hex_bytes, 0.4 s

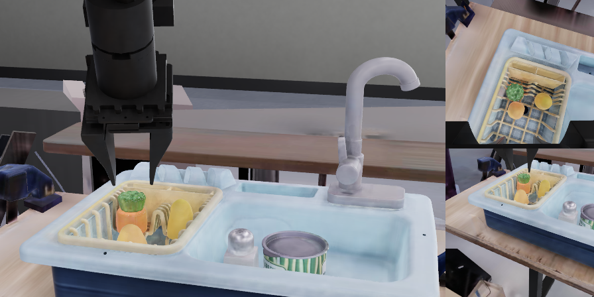R -92 214 653, -3 85 53, 100 0 5, 35. Camera 356, 0 28 96, 100 0 0

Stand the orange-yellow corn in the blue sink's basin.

7F97FA89080B7CA7D484F
